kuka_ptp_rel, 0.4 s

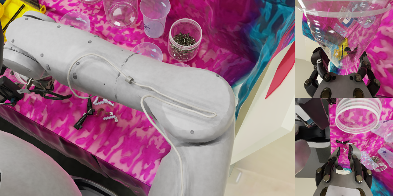R joints 6 -98 -15 -84 -5 -4 68, 285 165 182, 1 17 -99, 99 15 4, 25. L joints 126 -65 -80 -102 121 37 5, 298 325 104, 99 9 -10, -3 -59 -81, 98. Camera 136 -182 946, 28 15 -95, 48 -88 0

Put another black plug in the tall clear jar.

R: PTP_REL {A1 1.24, A2 1.64, A3 -5.64, A4 -3.37, A5 -12.68, A6 -26.73, A7 -7.85}
R: GRIP(25.6)
L: GRIP(57.0)
